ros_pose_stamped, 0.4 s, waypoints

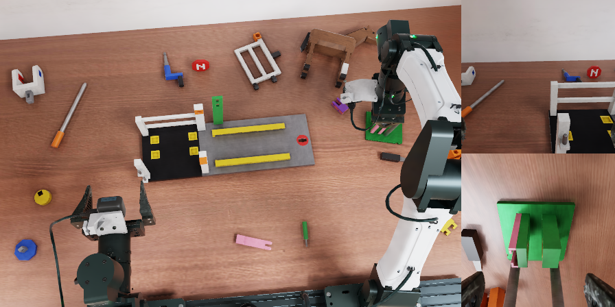R 416 -346 91, -5 -24 -97, 98 -21 0, 69. L 243 260 187, 99 3 -10, 3 -100 -4, 96. Camera 49 61 910, 33 -4 -94, -8 -100 1
right_pose: {position: {x: 0.4156, y: -0.3455, z: 0.0915}, orientation: {x: 0.771, y: 0.624, z: -0.096, w: 0.081}}
right_gripper: {position: 0.0686}
left_pose: {position: {x: 0.2434, y: 0.2599, z: 0.1870}, orientation: {x: -0.743, y: 0.003, z: -0.669, w: 0.023}}
left_gripper: {position: 0.0961}

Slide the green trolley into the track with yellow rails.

right_pose: {position: {x: 0.4155, y: -0.3528, z: 0.0511}, orientation: {x: 0.771, y: 0.624, z: -0.098, w: 0.080}}
right_gripper: {position: 0.0676}
left_pose: {position: {x: 0.2434, y: 0.2599, z: 0.1871}, orientation: {x: -0.742, y: 0.003, z: -0.670, w: 0.023}}
